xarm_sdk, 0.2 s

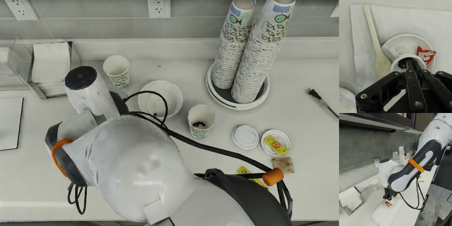R 497 395 63, -2 0 -100, -30 95 1, 7. Camera 204 157 893, 44 7 -89, 14 -99 -1
arm.set_servo_cartesian([496.6, 395.1, 63.2, 179.7, -1.3, -162.7])
arm.set_gripper_position(67)

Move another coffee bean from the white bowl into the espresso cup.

arm.set_servo_cartesian([507.6, 393.0, 61.0, 180.1, 0.0, -160.7])
arm.set_gripper_position(2)
